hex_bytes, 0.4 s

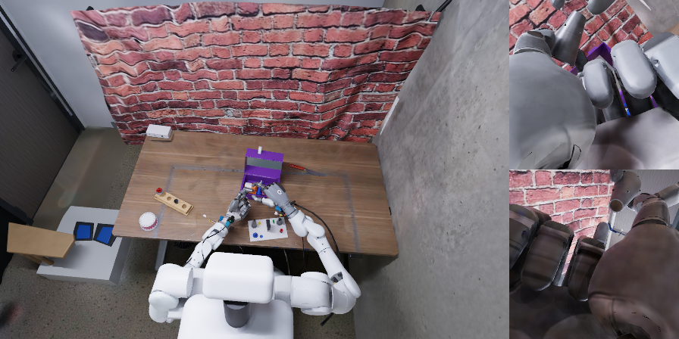R 19 1222 699, -73 51 45, 4 69 -72, 38, tips -63 -140 235, -59 -186 235, -28 -144 134, -8 -148 132, 10 -153 129. L -16 1245 715, 59 -71 39, 55 70 45, 25, tips -66 149 218, -67 184 219, -32 146 135, -10 144 129, 6 152 117. Camera 1440, 2 83 56, 100 -2 0

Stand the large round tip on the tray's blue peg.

8048078AF8008008008FE800800800800800800800800800800800800800800800800800800800800800FFF800800800800800800800800800800800800800800800
